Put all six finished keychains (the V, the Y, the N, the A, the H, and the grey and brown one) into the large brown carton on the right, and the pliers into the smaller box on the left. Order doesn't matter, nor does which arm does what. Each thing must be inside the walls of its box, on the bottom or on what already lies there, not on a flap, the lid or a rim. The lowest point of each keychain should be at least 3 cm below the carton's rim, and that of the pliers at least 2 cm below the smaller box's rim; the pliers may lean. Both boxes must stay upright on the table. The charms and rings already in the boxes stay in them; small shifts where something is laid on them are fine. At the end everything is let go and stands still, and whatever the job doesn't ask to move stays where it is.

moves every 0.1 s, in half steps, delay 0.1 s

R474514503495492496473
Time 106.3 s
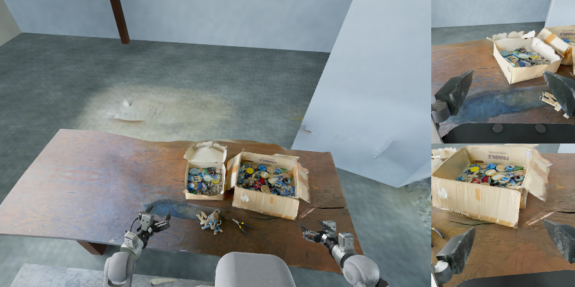C548 R611751356485558580598501518089e649701210 L446748373533526591594500466088e421760220

R450528509489484493473
R435534511488478492480
R435536509488478492494e532474573
R437536510488480492500e529476576
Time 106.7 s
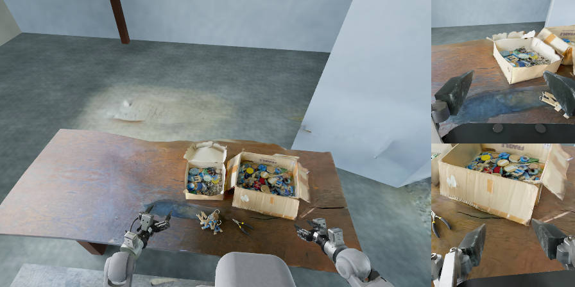C548 R600757358478565573595498531062e654700221 L446748373533526591594500466088e421760220

R437536510488480492500
R437536510488480492500
R437534512488480492500
R437534512488478492500
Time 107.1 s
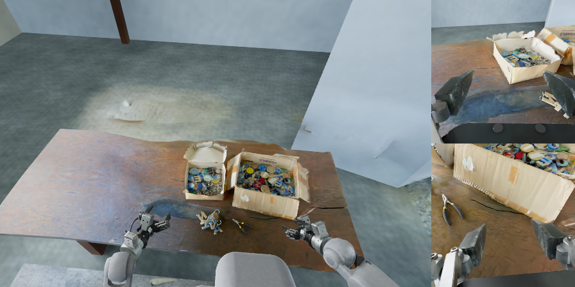C548 R589763360473572564590496542062e658697235 L446748373533526591594500466088e421760220

R437534512489478493500
R437534512489480493500
R437536510486480492500
R441530513486480490500
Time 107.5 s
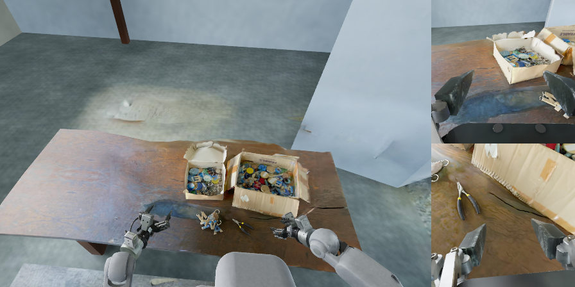C548 R573772361467579551582498557062e659695257 L446748373533526591594500466088e421760220

R447524519491480487500
R442530515490478491500
R441534511488478492500
R467524508493488494500e471450569
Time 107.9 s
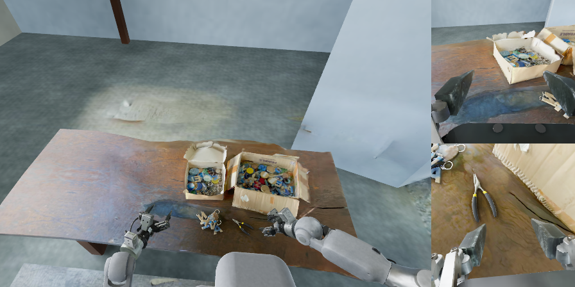C548 R563777364466584541573497568062e656688275 L446748373533526591594500466088e421760220

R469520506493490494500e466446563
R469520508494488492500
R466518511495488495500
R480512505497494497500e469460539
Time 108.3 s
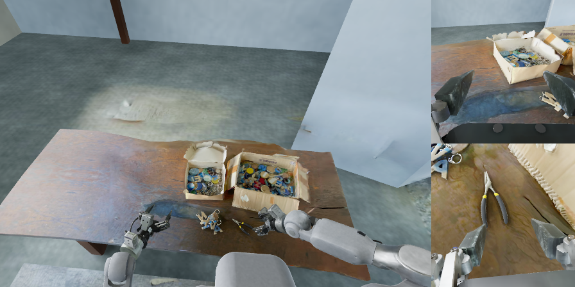C548 R556781365466588534567498574062e649679289 L446748373533526591594500466088e421760220

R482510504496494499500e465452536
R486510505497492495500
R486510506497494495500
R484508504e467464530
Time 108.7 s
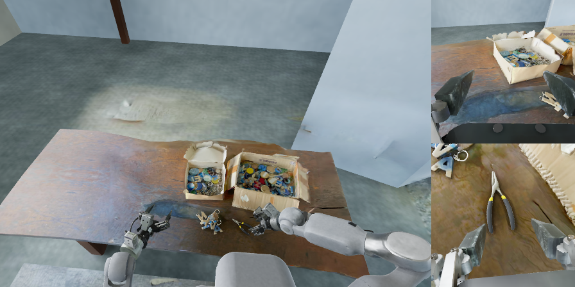C548 R552784365466589530564499577062e643673297 L446748373533526591594500466088e421760220

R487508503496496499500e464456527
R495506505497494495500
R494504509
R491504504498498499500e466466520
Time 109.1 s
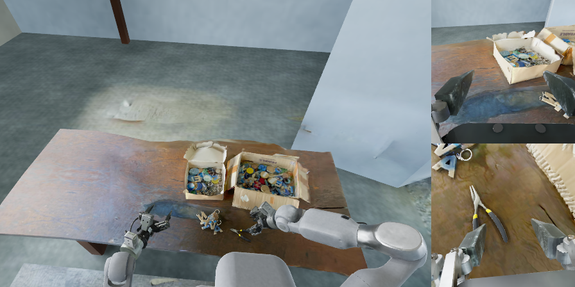C548 R549785366466590527561499579062e637666302 L446748373533526591594500466088e421760220

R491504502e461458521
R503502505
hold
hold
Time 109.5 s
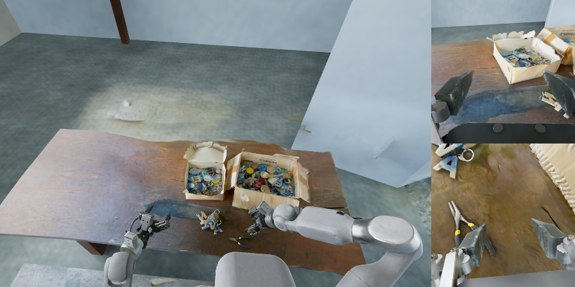C548 R548786366466590526561500580062e633662305 L446748373533526591594500466088e421760220

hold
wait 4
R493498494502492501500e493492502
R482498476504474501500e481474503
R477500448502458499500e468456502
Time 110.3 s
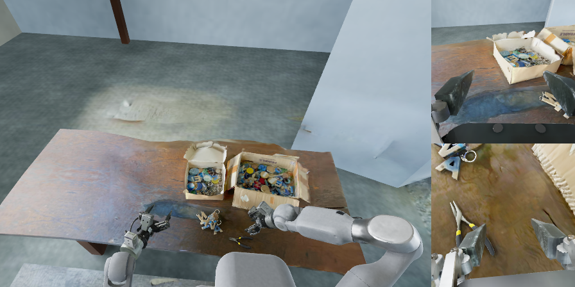C548 R546785365464590525556500583062e631660305 L446748373533526591594500466088e421760220

R486502422501448498500e461446498
R500504417497450497500e464448494
R513506437495468495500e474464495
R509502474499488496500e488484497
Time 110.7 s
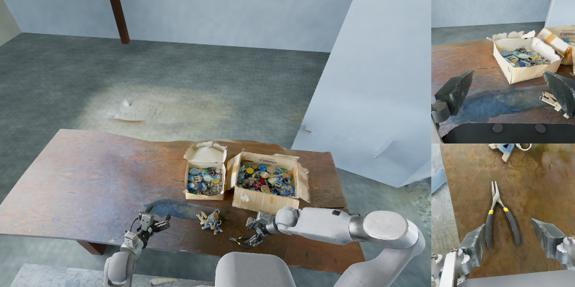C548 R544786351458590511525500597062e625652304 L446748373533526591594500466088e421760220

R502500492
hold
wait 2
R488526499
R475550501
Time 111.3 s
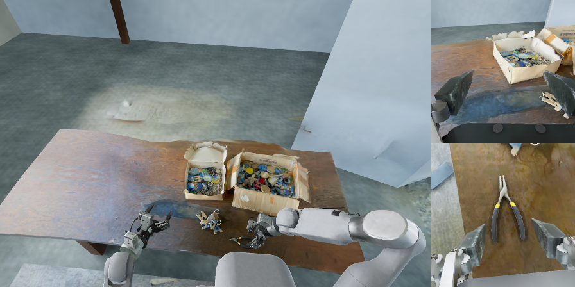C548 R544786350459591510523499597062e624650305 L446748373533526591594500466088e421760220

R474552495
R482538497
R490524499
R496516499
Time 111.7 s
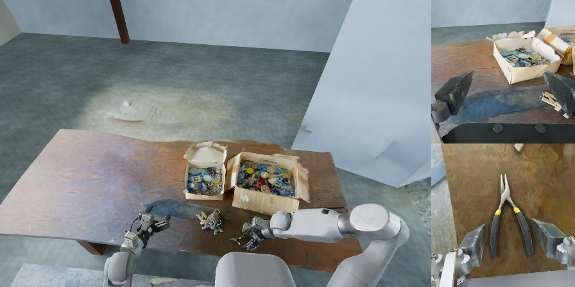C548 R540794350459591510522499597062e621655312 L446748373533526591594500466088e421760220

R498508499499500502460
R500504500500500500460
R500502500498500499460
R501504498498500499460
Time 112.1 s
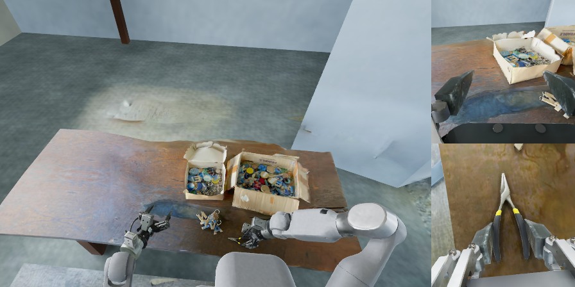C548 R540796350459591510522499597044e620656313 L446748373533526591594500466088e421760220

R501504498500500500460
R501504496500500500460
R501496496
R501488496
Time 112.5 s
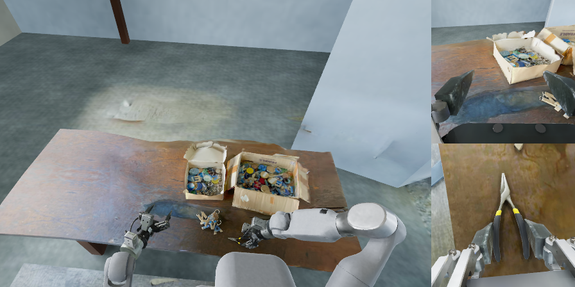C548 R540796350459591510522499598044e620655312 L446748373533526591594500466088e421760220

R499460502
R495438509
R484426527
R477424537
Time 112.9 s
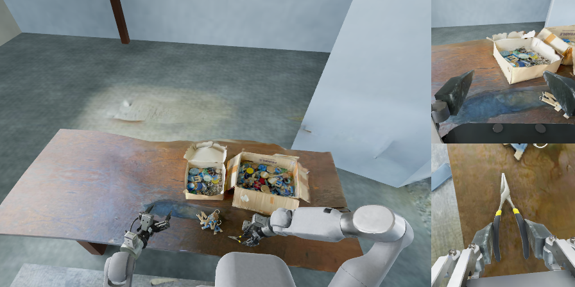C548 R539786350459591509522501597044e620651309 L446748373533526591594500466088e421760220

R485452531
R495482517
hold
hold
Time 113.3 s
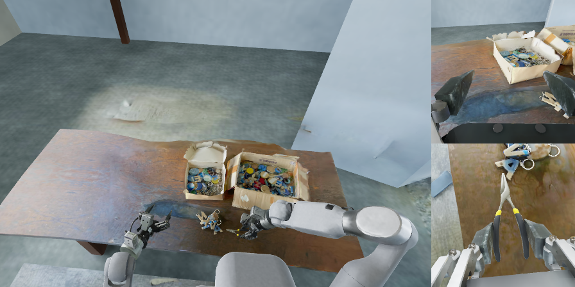C548 R537780354459591510522499598044e619647306 L446748373533526591594500466088e421760220

R488470522499502502490
R478442544499504502490
R468434566505506504490
R468446566505506504490
R467462561
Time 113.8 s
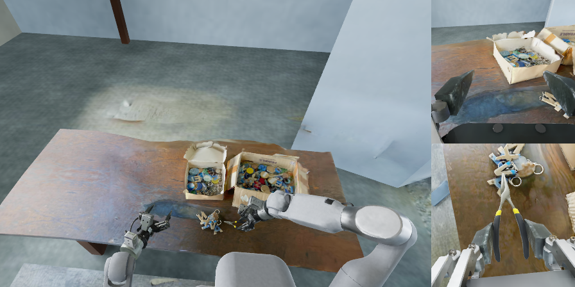C548 R533771362458590511526500597044e616645306 L446748373533526591594500466088e421760220

R466472565501504502490
R466486565501504502490
R466494565501504502490
R464498565501504502490
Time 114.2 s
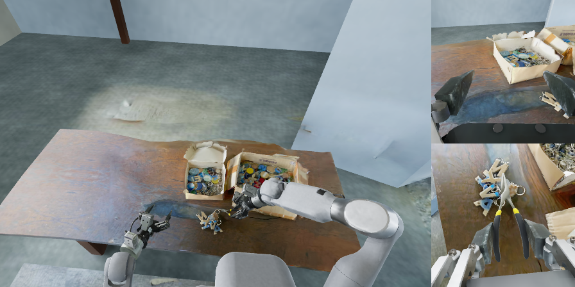C548 R525765376457589513529500596044e609646312 L446748373533526591594500466088e421760220

R466500565501504502490e457514536
R466500565501506502490e458516534
R465502567501506502490
R464502565
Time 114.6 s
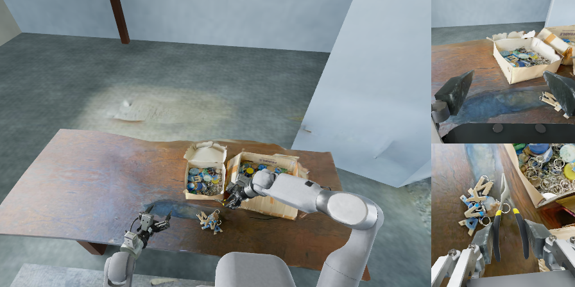C548 R519765388456588515532499595044e602648318 L446748373533526591594500466088e421760220

R464502565501504502490
R463500567501504504490
R464500565501504504490
R465500567501506502490
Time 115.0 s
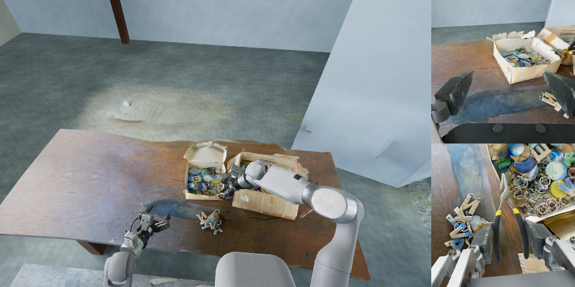C548 R511765402454587517534499594044e593655326 L446748373533526591594500466088e421760220

R464502565e468544533
R464502565501504502490e469550531
R461502566500506506490
R464508565501506504490
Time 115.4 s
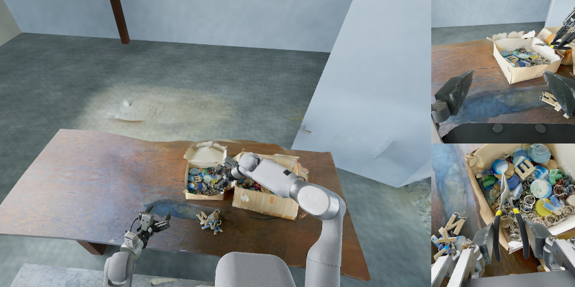C548 R505765413454587519537499593044e587662331 L446748373533526591594500466088e421760220

R465514567501506504490
R468532556501506504490
R475548547501506502490
R484564527501506502490
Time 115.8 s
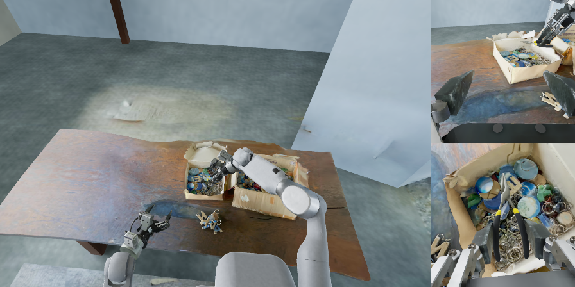C548 R498771426453585521541500591044e578673336 L446748373533526591594500466088e421760220

R492572514e502564515
R497570503e509562513
R496562501496504505490
R499534504499502504516
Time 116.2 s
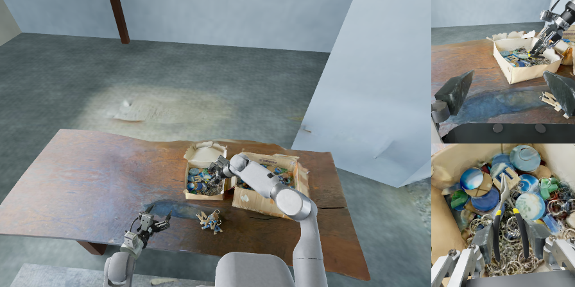C548 R497784428452585523542500591044e576683339 L446748373533526591594500466088e421760220

R501512502500500500516
R501498504500500500514
R500500500500500500505
hold
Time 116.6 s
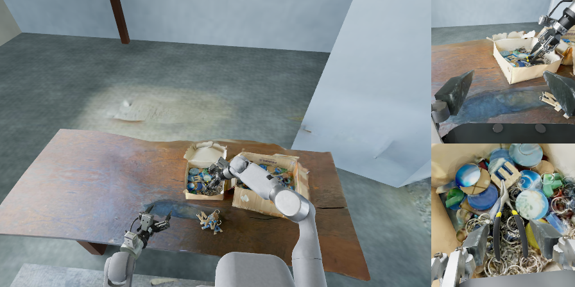C548 R497785428452585523542500591058e576686339 L446748373533526591594500466088e421760220

hold
hold
R503464490498514499500
R504428478497524497500
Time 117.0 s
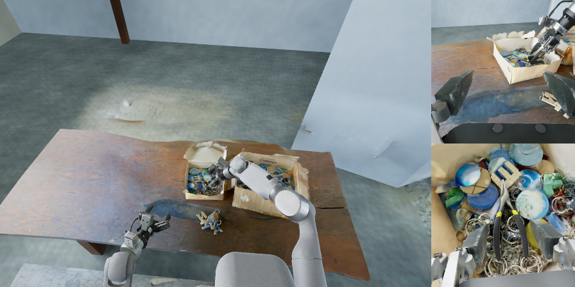C548 R498784428454585524547500588058e578683338 L446748373533526591594500466088e421760220

R499420458496522499479
R499440442496520499479
R502464432494516498484
R498472431496514499495
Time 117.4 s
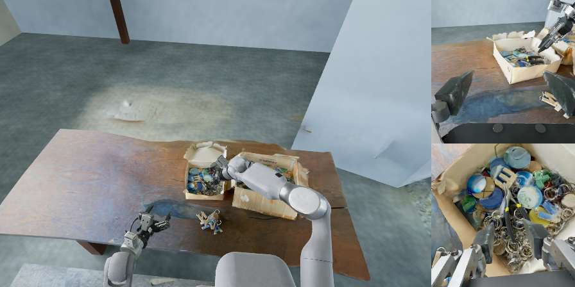C548 R499773420459587529560502580040e585673335 L446748373533526591594500466088e421760220

R499484458498508499500e507458483
R498488460498506499500e496456484
R507486467499510496500
R503486459499508498500
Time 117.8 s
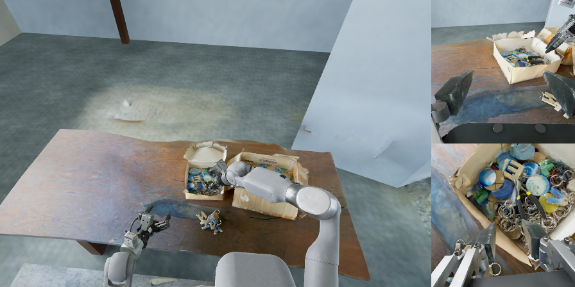C548 R499769411462587531567503574037e588665332 L446748373533526591594500466088e421760220

R502490478
R501492482500502500500
R501492482498506499500e493472488
R499490481e489470487
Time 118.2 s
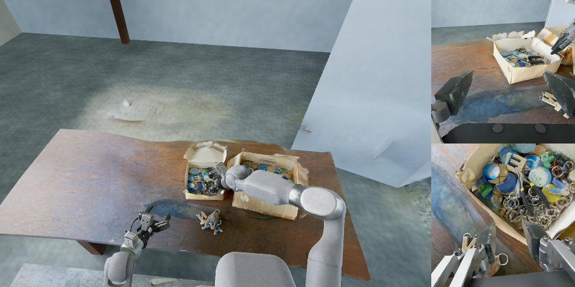C548 R499767406464588531570503571037e590661330 L446748373533526591594500466088e421760220

R504492486501502498500
R503496488
R501496488500504500500
R501494488
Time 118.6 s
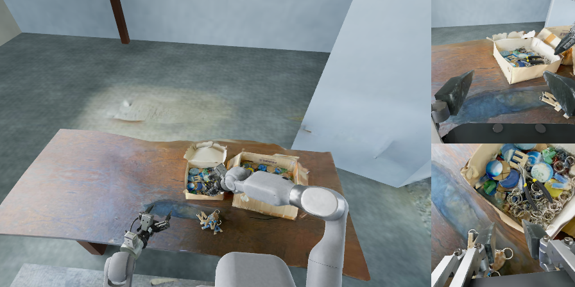C548 R499766403465588532572503570037e589657328 L446748373533526591594500466088e421760220

R499494487500502500500
R500496494
Re493490496
Re492492498
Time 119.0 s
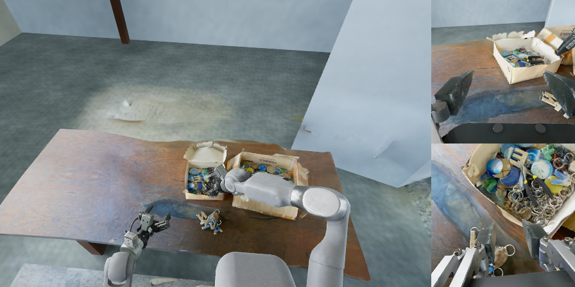C548 R500765401466588532573503569037e589656328 L446748373533526591594500466088e421760220

hold
hold
hold
R501514475497516497500
R504528454495532496500
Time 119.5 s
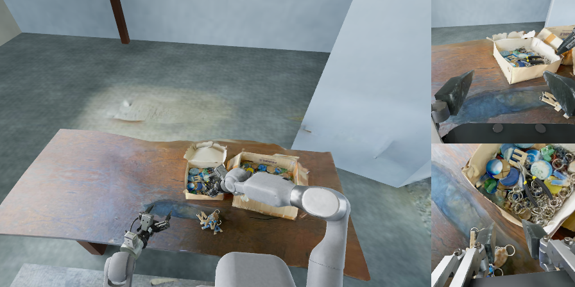C548 R500766401467588533575503566037e588655327 L446748373533526591594500466088e421760220

R501538436493534496500
R503538436491534495500e503524513
R502536438493532494500e507538519
R495538434490534497500
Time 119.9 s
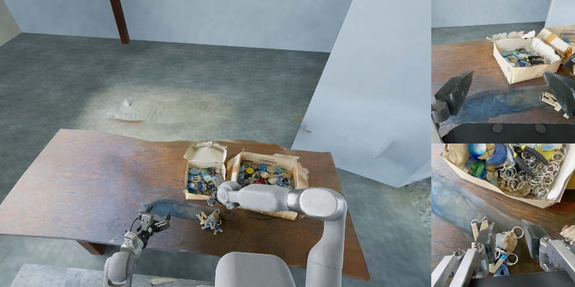C548 R502773389481591537591502541037e587659329 L446748373533526591594500466088e421760220

R497538435490534497500
R498536439493532496500e534620542
R490528454491520502500e535606532
R485526457491516504500
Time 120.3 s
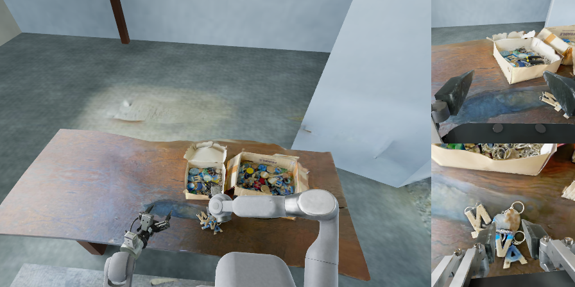C548 R502779378492593535598501520037e590672334 L446748373533526591594500466088e421760220

R499522465496522501500
R500524461494520498500e500562515
R495518472496512501500e505562512
R492514477495510503500
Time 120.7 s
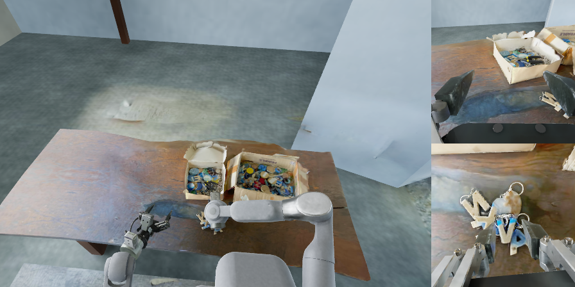C548 R503783373497594534600501506037e590682337 L446748373533526591594500466088e421760220

R499514479496512499500
R501512482498510499500e500552506
R498510483498508499500e507564506
R497514481496508501500
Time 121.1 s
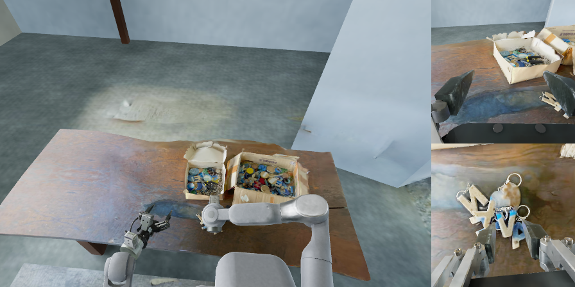C548 R503784370500594534600500500037e590689338 L446748373533526591594500466088e421760220

R497510487496508501500
R499508487498508499500
R501508490498508499500e499536502
R498506491e502538501
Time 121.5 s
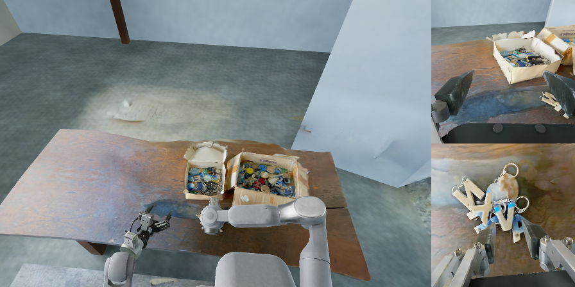C548 R503786368503595532600499494037e590694338 L446748373533526591594500466088e421760220

R496506493
hold
hold
R504502501
